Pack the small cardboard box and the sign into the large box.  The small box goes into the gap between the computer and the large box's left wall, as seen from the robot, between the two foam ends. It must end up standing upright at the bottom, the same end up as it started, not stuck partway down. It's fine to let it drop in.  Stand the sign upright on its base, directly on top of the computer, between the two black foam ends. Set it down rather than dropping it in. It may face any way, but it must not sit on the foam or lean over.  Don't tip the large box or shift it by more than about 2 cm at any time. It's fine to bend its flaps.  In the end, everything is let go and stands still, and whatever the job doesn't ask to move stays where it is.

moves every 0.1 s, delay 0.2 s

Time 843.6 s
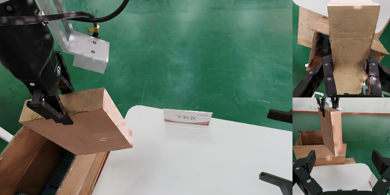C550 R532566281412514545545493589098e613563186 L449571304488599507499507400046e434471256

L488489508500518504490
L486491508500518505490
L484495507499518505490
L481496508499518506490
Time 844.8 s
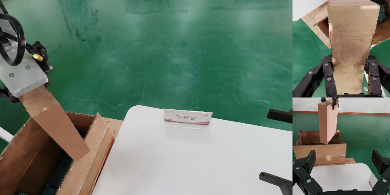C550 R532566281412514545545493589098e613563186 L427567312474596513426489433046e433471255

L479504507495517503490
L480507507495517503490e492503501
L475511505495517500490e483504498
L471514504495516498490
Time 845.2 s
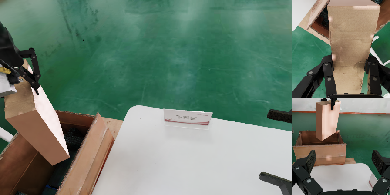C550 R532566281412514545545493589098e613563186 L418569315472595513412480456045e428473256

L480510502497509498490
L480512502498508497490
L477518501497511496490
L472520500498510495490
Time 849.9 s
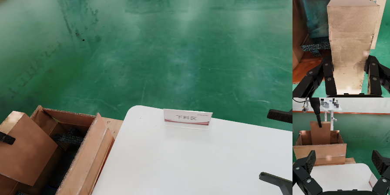C550 R532566281412514545545493589098e613563186 L372618312499598519404494526046e383509244

L494524499
L496521499
L496524502
L496526500
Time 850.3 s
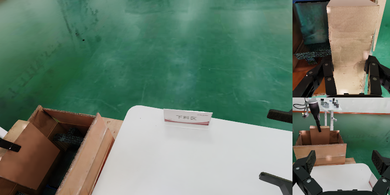C550 R532566281412514545545493589098e613563186 L370628312499598520404494527046e380515243

L496523499499500500490
L497522499
L498520499499499499490
L499516500
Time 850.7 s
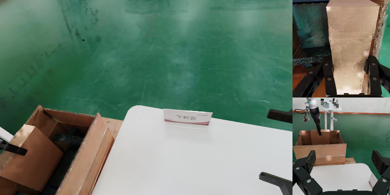C550 R532566281412514545545493589098e613563186 L370638312499598519404494527046e381518245

L499513501
L499511500500501499490
L500509500
L500509500
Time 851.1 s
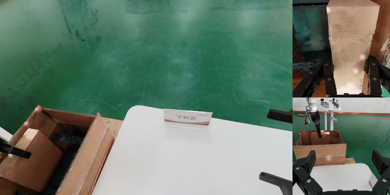C550 R532566281412514545545493589098e613563186 L369643312501598519404496527045e382520248

L500509500
L499508500
L500507500499500499490
L500505500
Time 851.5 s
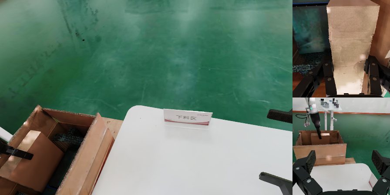C550 R532566281412514545545493589098e613563186 L369647312502598519404496527045e382522249

L501503499e499504499
L501501499e498503497
L498501497
L498502496
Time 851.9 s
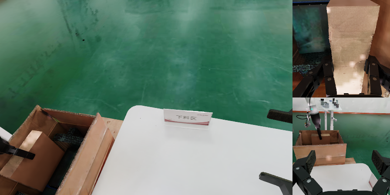C550 R532566281412514545545493589098e613563186 L370647313503598519404498527045e383523250

L498502497
L499501498
L499501498
L499501498
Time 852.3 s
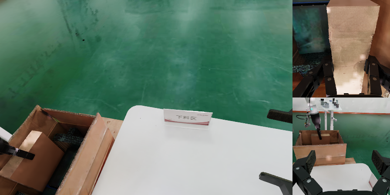C550 R532566281412514545545493589098e613563186 L369648312503598518404498527045e382523249

L499501499
L499501499
L499501499
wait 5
L499500499500500501522
L499500499500500500522
L499500500501500500519
L500500499500499500505
hold
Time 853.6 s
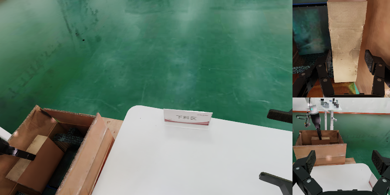C550 R532566281412514545545493589098e613563186 L369648313502598518404497527066e382523249

L498500499
L499501498
L500501498
L501501498
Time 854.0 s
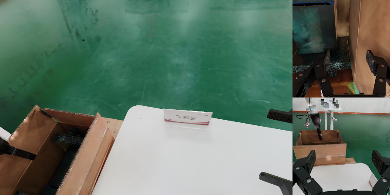C550 R532566281412514545545493589098e613563186 L369648313502598518404497527066e382523249

hold
hold
hold
hold
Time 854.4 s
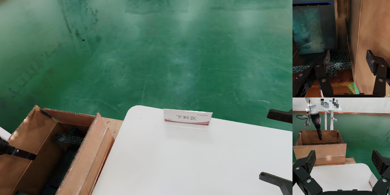C550 R532566281412514545545493589098e613563186 L369648313502598518404497527066e382523249

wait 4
L505476501500496498500
L510453502499492496500
L513442506500491496500
L514443505499491496500
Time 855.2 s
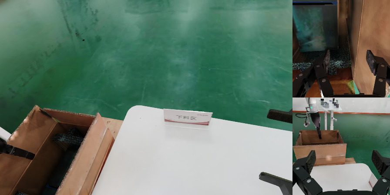C550 R532566281412514545545493589098e613563186 L372639312504598518402500521066e382520248

L525452505499489495500
L535460507499486494500
L538475506499489494500
L536487507499490495500
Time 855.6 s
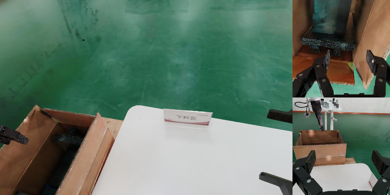C550 R532566281412514545545493589098e613563186 L382619314509598517400508502066e384512249

L537492506498490495500
L523494505499494497500
L524495505500495497500e502499502
L531495505499491496500
